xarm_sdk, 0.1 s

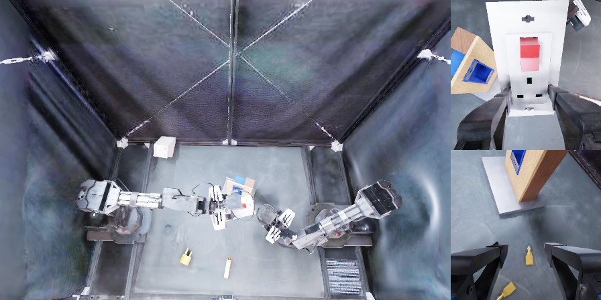R 11 -181 131, 56 29 -77, 73 -61 30, 42. L 3 -7 287, 13 -59 -79, -99 -17 -4, 42. Camera -219 18 1251, 44 0 -90, 2 -100 1
right.set_servo_cartesian([10.9, -180.6, 130.8, 158.9, -34.1, 62.2])
right.set_gripper_position(616)
left.set_servo_cartesian([3.2, -7.5, 287.1, -177.3, -37.3, -82.1])
left.set_gripper_position(609)

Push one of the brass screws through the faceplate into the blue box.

right.set_servo_cartesian([23.4, -227.6, 75.0, 177.0, -23.8, 53.2])
right.set_gripper_position(603)
left.set_servo_cartesian([1.5, -18.0, 254.7, -170.4, -38.2, -77.3])
left.set_gripper_position(6)
